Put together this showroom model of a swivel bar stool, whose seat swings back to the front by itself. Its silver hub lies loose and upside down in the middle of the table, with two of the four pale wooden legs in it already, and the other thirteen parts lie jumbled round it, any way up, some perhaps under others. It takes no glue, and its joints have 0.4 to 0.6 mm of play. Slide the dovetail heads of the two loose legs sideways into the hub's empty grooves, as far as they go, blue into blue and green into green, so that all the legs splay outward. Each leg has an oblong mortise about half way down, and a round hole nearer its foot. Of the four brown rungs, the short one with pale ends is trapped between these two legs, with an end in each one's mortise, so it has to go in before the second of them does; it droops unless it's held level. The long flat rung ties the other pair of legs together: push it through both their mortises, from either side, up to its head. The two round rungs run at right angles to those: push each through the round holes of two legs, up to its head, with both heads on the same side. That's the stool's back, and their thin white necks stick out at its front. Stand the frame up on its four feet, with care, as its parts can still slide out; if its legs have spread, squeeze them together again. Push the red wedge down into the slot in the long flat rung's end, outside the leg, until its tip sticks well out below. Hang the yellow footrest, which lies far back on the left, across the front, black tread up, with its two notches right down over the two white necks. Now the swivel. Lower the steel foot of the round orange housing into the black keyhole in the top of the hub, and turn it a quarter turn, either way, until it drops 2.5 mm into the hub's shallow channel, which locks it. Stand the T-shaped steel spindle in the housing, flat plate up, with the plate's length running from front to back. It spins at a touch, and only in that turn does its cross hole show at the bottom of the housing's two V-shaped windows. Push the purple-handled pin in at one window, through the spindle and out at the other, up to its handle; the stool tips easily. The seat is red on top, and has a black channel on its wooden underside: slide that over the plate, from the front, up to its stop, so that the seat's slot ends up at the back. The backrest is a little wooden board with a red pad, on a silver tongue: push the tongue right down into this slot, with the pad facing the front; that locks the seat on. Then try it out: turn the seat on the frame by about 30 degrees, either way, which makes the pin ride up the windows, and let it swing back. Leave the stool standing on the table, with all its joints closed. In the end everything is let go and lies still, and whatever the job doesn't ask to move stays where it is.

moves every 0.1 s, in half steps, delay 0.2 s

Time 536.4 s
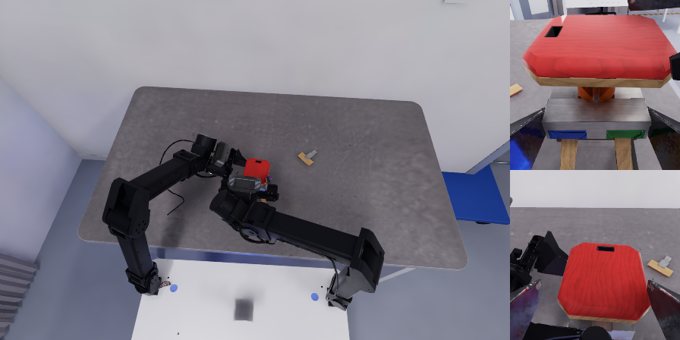C560 R496690352512536592599499487087 L495707359593534484484496401078

R504464464506506502478 L498500504
R506452460510506504460
R510440456512506503465
R510438454514506505460
R512442451514504503461
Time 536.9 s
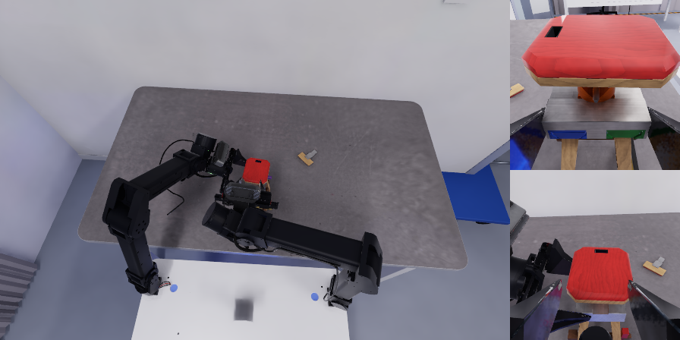C560 R495679342513532594599504485039 L495707359593534485485497401078

R505498478506502496475
R502546506496500490494
R497572520489500488500
R493568520490498490500
R495558516490496492500
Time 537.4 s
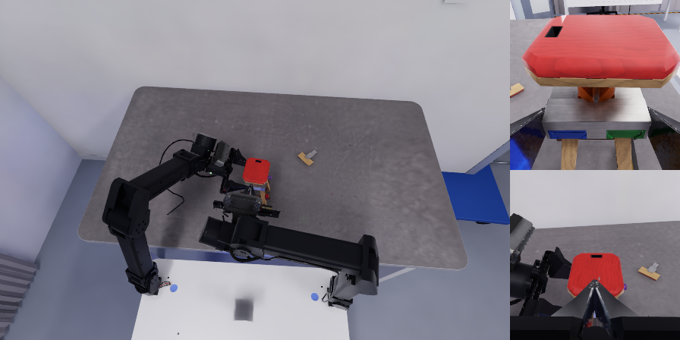C560 R496678338515528595599503484000 L495707359593534485485497401078

R497548514492496494500
R498538510494496494500
R498528506496498496500
R500520510496498496500
R503516514
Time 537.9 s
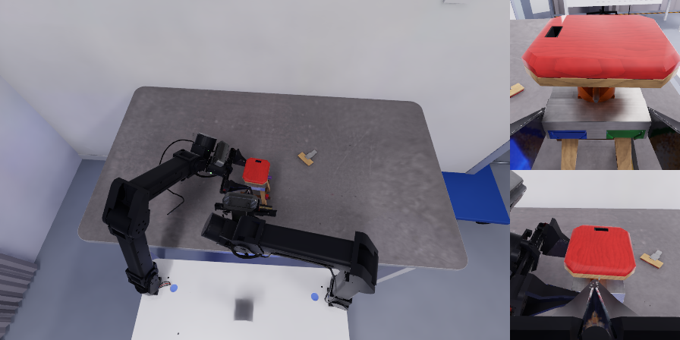C560 R495690342515534593599497486000 L495707359593534485485497401078

R503516514
R502512510
R502512510496498498500
R503510512
R502510510
